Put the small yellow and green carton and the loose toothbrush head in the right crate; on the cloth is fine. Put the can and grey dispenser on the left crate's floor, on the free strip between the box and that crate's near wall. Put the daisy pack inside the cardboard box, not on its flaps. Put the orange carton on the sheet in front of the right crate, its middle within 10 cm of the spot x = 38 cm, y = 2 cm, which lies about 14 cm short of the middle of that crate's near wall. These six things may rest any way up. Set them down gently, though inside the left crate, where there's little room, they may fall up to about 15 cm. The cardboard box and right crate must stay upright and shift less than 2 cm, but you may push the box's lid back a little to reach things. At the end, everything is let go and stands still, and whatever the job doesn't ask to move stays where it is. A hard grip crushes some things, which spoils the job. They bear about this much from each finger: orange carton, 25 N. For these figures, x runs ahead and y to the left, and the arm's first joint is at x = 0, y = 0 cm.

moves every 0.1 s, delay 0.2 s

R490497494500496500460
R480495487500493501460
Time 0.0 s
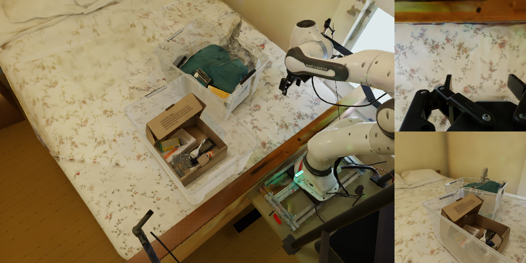C559 R611758460510599488420501440089e654658363

R463490476499487502460
R450486467498483503468
R442481460498480503477
R440478457498478503487
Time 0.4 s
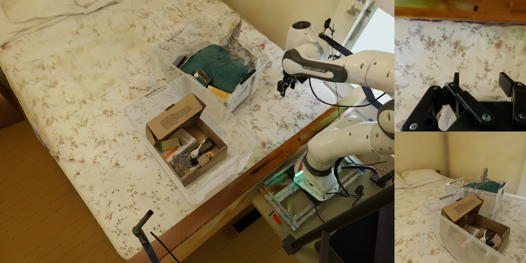C559 R603757456510599489425500433057e655659364

R439476457498477503500
R439476457498477504500
R438478459497477503500
R437480460497477503500
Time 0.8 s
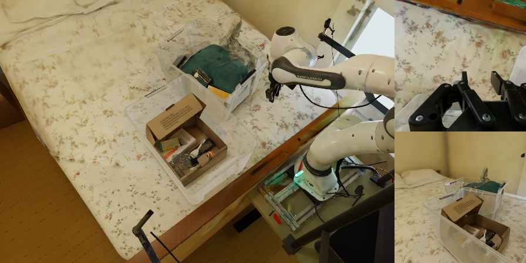C559 R584753444510599491442498419043e657659364

R436484463496477502500
R433488464496477502500
R431492467495477502500
R428494468495477502500
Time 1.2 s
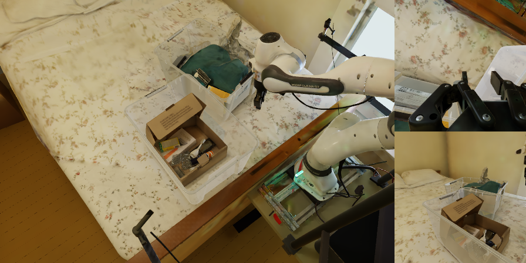C559 R566749431508599493462496407043e655658367

R425497471496477502500
R422499473496477502500
R421502473496477503500
R420505473496477503500
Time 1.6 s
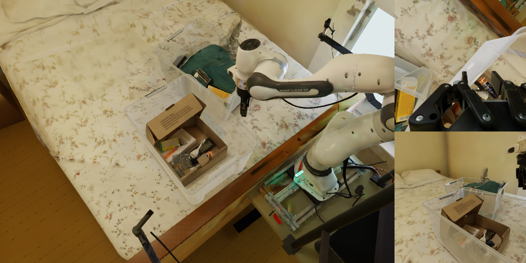C559 R547748421508599492484494401043e647656374

R421512474496476503500
R422519474496476503500
R427531477496475503500
R431540480497475503500
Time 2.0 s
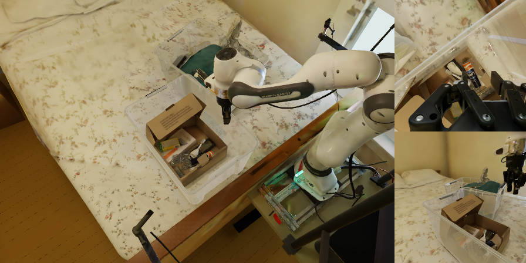C559 R527751412507599492508491401043e633655382

R438550485497475503500
R442555487498476503500
R458540493499483502500
R472522498499490501500
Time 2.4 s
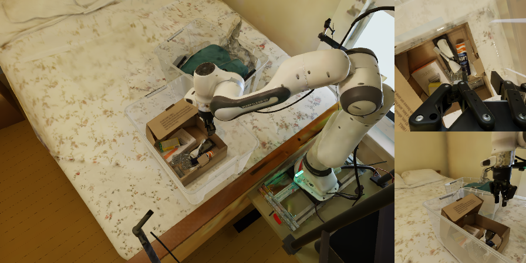C559 R511764405507599490531489406043e618657389

R483505502500494501500
R488495504501497502500
R492492504501497502500
R494493503
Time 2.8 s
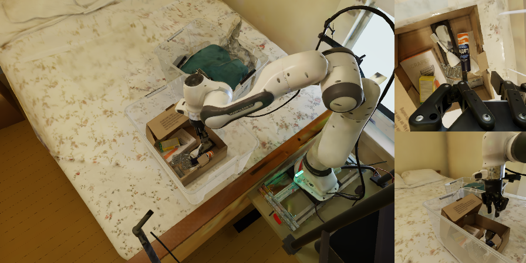C559 R505772404507599489538487408043e610660393

R496495502
R499498501
hold
hold
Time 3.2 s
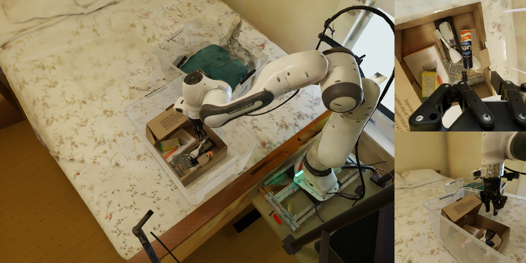C559 R503770405506599490540489409043e609660393

hold
R504511501499500499500
R506522502498499499500
R511540504496497498500
R513556507494496498500
R515567509493495498500
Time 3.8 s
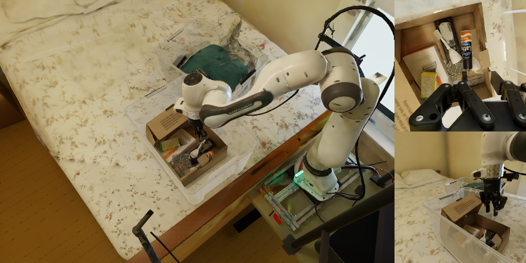C559 R505773405508599489542487410043e608661394

R515573509491495498500
R515574508491495499500
R514573507490496499500
R509551505493498500500
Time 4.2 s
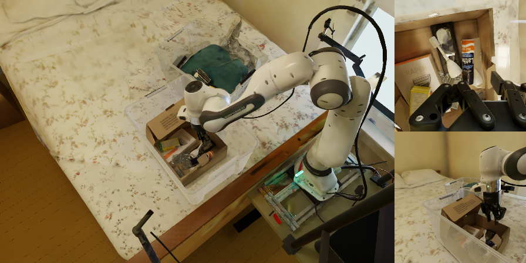C559 R510792408512598484547480414043e602665399

R504530502495500500500
R500511500497501501500
R498500499
R496497499499501502500
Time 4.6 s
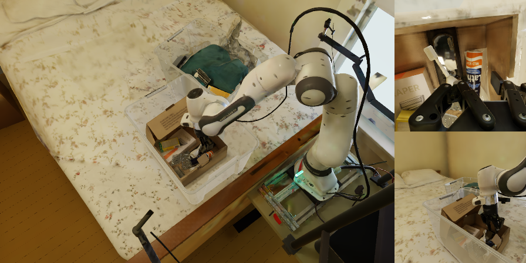C559 R513806409515597480550475417043e596669404

R497497499499502502500
R499498499
hold
hold
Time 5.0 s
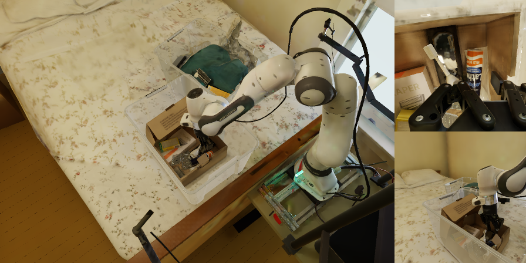C559 R512805409514597478549475417043e595669404

R503499501
R503500501
R503500500
R503501499
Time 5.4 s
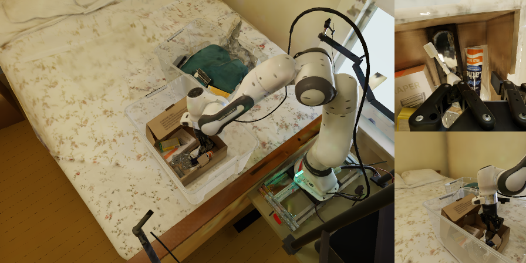C559 R511805409513597478549475416043e596669404

R502501499
hold
hold
hold
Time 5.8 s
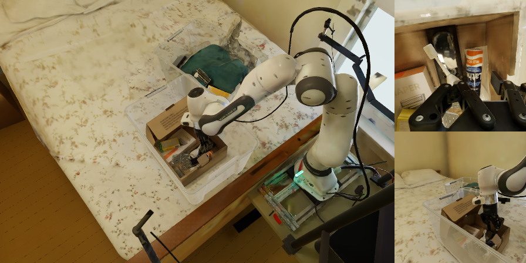C559 R512805409513597478549475416043e596669404

hold
R502509497497499499500
R504519495493499497500
R505528494490498495500
R504535494489499494500
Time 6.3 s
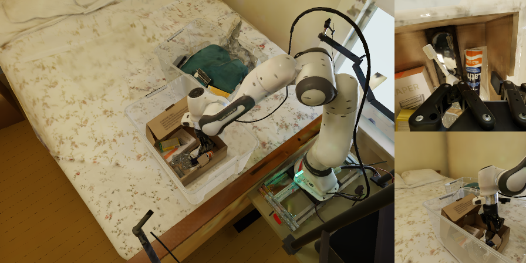C559 R513806408513596477549473417043e595670405

R503535495489499493500
R499532495489499493500
R496528495489500494500
R495525495489500494500
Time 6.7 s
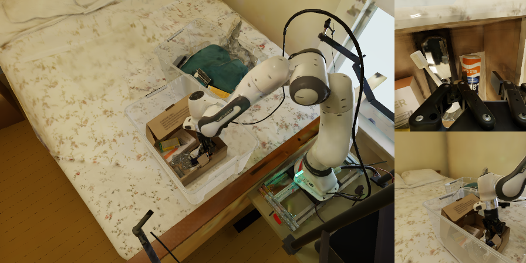C559 R516815406518594470549465420043e591673408

R495518496491500495500
R495511497493500496500
R494506497495500497500
R494502498496500497500
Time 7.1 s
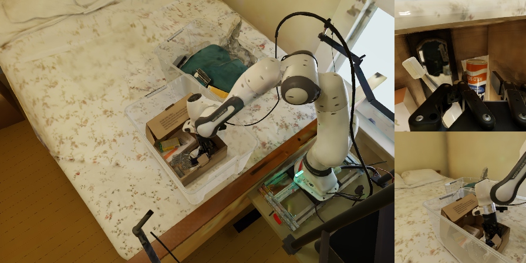C559 R516820406521591465548459422043e588678411

R495500498496500498500
R495500498496500498500
R495502498497500498500
R497503499
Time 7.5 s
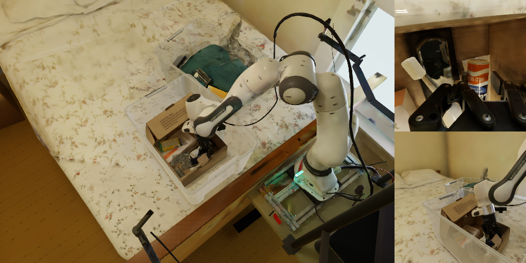C559 R516820405522590463547457423043e587679412

R498503500
R500502500
hold
hold
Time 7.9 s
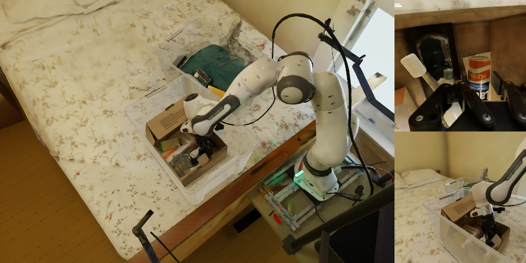C559 R514821405523589461546455424043e586681414

hold
R501499501
R501499501
R501499501
R501499501
R501499501
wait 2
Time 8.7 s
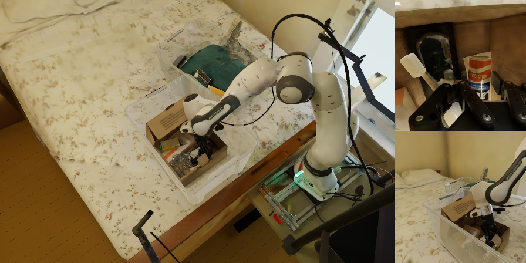C559 R514821405523589461547455424043e586681414

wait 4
R501500500500500500460
R502500500500500500460
R502500500500500500460
R502500500500500500466
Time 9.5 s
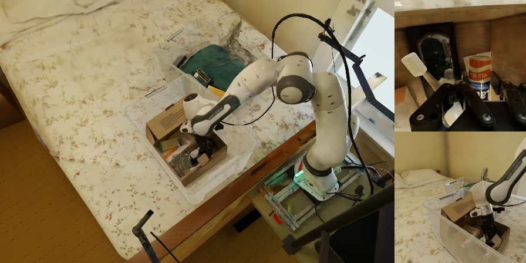C559 R514821405523589461547455424034e586681414

R502500500500500500466
R502500500500500500466
hold
hold
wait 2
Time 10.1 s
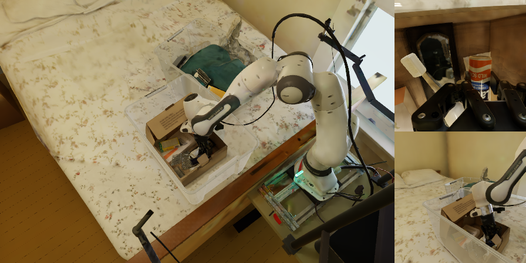C559 R515821405523589461547455424034e586681414

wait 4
R497489504504500503490
R496478508508500506490
R495461510512500507490
R496447510514500507490
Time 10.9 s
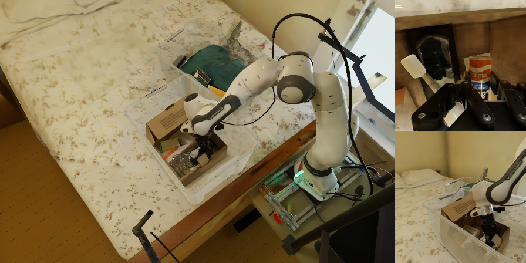C559 R514820406521590463547457423034e588679412

R497433509514500507490
R497423508514500507490
R507422499513499506490
R518425491512499504490
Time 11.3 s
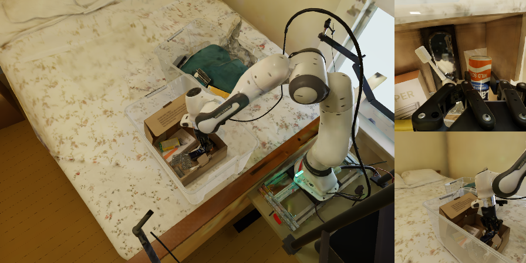C559 R512804409514596474550471419034e596670405

R536444473508497501490
R550463459505496498490
R555486453502496497490
R553501452500496496490
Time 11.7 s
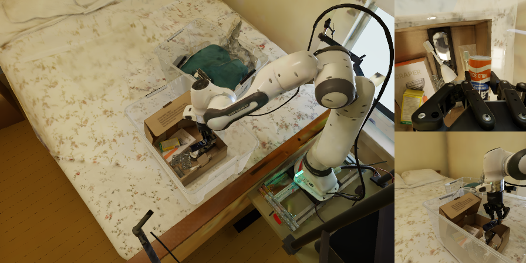C559 R517786405511598484553480418034e610661395

R540518464499497497490
R526529475499497498490
R512539485499498499490
R503544490498498499490
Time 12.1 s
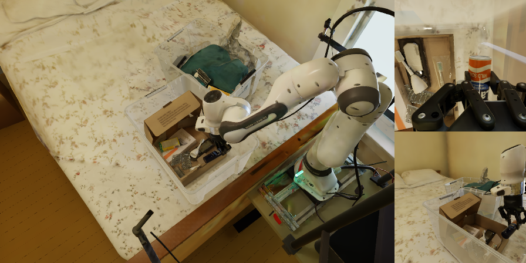C559 R532788393517598486556479420034e617657388

R496548492498498499490
R493551493498497499490
R491539494499497499490
R490525494
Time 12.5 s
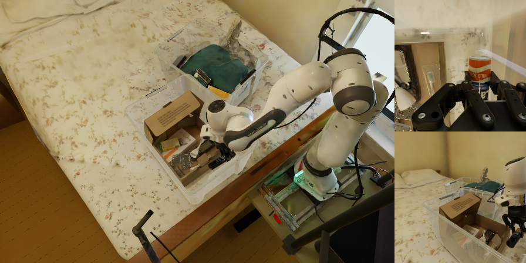C559 R536800392518597485557477421034e614658390

R488512495
R487503496
R486500497
R488500498
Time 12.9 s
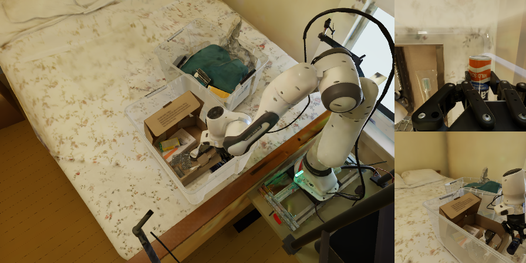C559 R536807391520597485558476422034e608661393

R492502498
R496503499
R499503499
hold
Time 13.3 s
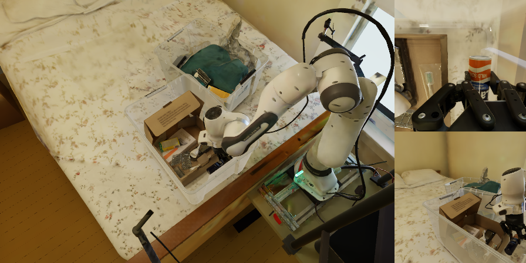C559 R533806390519597485559477422034e607661393

hold
hold
R501498501
R501498501
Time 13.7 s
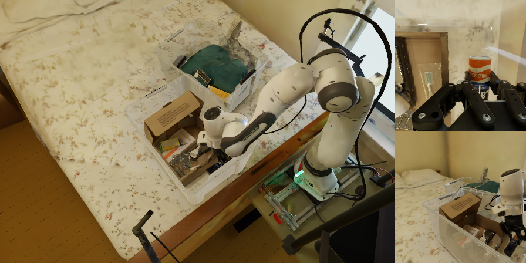C559 R533807390519597485559476422034e606662394

R501498501
R501498501
R501498501
R501498501
R501498501
R501498501
R501498501
R501498501
hold
R502500500
R502500500
R503501500
R503501500
R503501500499500500519
R502500499499500500519
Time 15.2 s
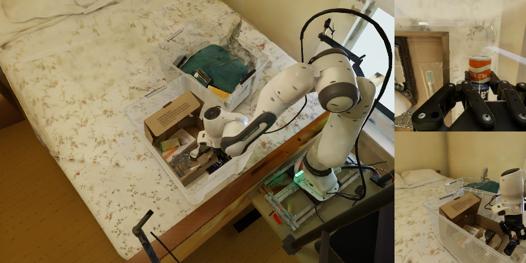C559 R533807390519597485559477422034e606661394

R502500499499500500519
R501500499500500500511
hold
hold
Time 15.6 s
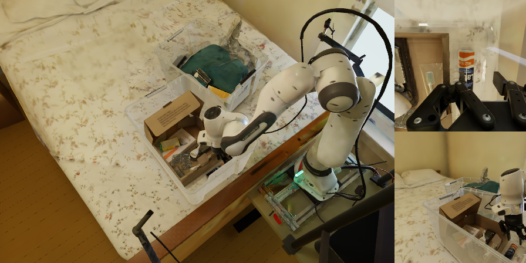C559 R533807390519597485558477422053e607661394

hold
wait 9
R498487500499499502500
R496474500499498504500
R492454502500495507500
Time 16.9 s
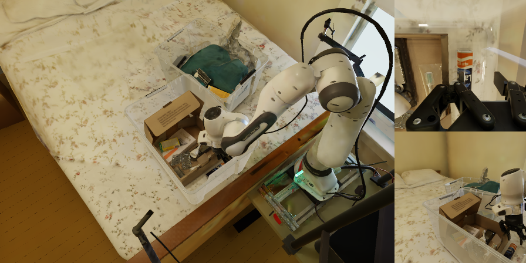C559 R533806390519597485558477422053e608661393

R490437505500493509500
R475440515500491510500
R461450525500490512500
R447473535500490511500
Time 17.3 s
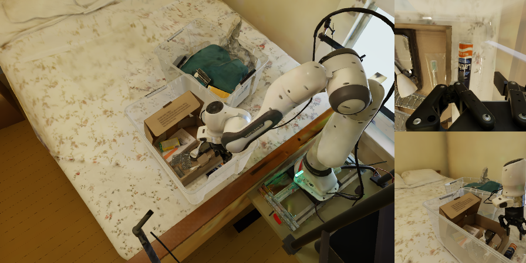C559 R529793391511598486564482425053e614658390

R437494540498490510500
R437523540498490510500
R437547539498490511500
R447569533499490511500
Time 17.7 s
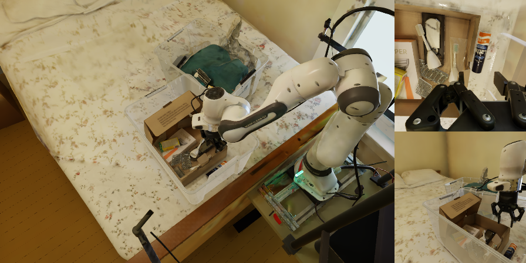C559 R515784400499599487572492431053e615658390

R455582527499490510500
R468564518499493507500
R477542512499495504500
R483520508500497502500
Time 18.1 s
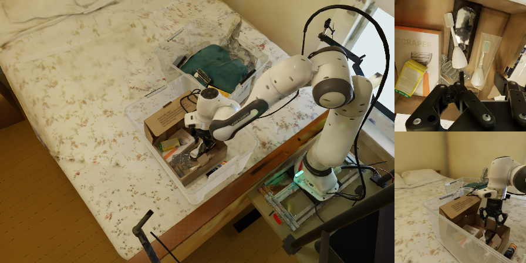C559 R505802408491599486578499437053e603664399

R485506507501497502500
R488502507501498502500
R491503506
R493505505
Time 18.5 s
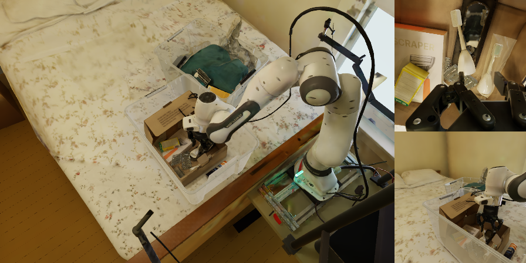C559 R502805409490598485579499438053e598668403

R496506504
R497506503
R498505502
R499502501
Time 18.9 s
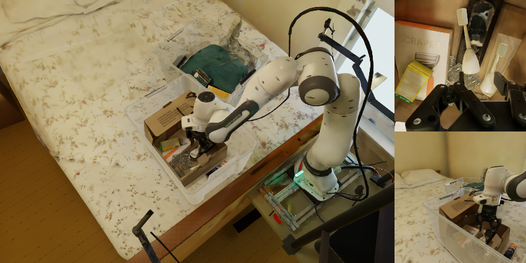C559 R501806410489598486579500439053e597668404

hold
R501498499
R501498499
R501498499
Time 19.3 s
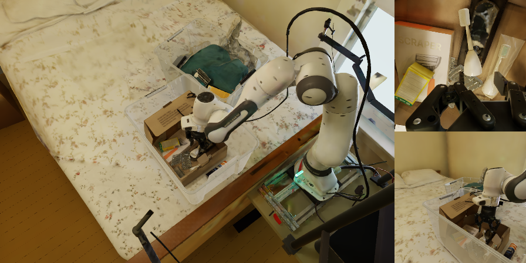C559 R500807410489598486579500439053e596669404

R501498499
R501498499
R501498499
R501498499
R501498499
R501498499
R502498499
R502498499
R502499499
R502500499
R503500499
R503501499
R502513498500498499500
R500524498500497499500
R498534498500496500500
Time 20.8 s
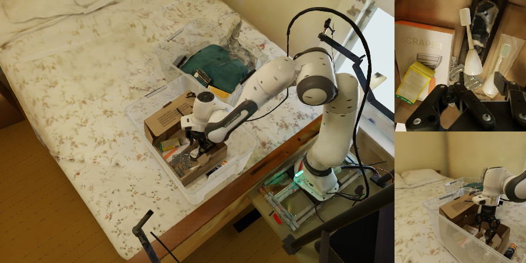C559 R500807410489598486579500439053e596669405

R494541498500496500500
R492542499500497501500
R490540500
R489529502
